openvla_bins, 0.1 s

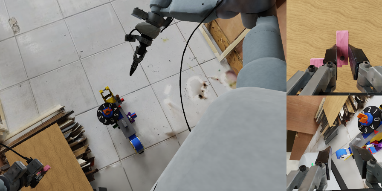R -49 -94 957, -41 89 19, -7 -24 97, 33. L -416 315 980, 17 9 98, 75 63 -19, 16. Camera 1181, 0 -32 -95

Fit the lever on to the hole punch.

128 128 128 128 128 128 84 145 116 127 130 133 150 0
